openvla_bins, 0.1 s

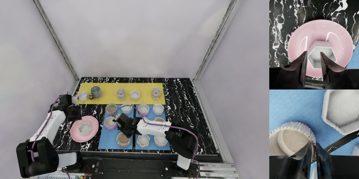R -53 299 850, -36 36 86, 59 -62 51, 7. L -387 200 862, -6 23 97, 98 -16 10, 24. Camera 885, -2 -65 -76

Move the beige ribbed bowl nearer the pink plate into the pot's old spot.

128 129 129 128 128 128 0 132 130 126 127 134 135 72
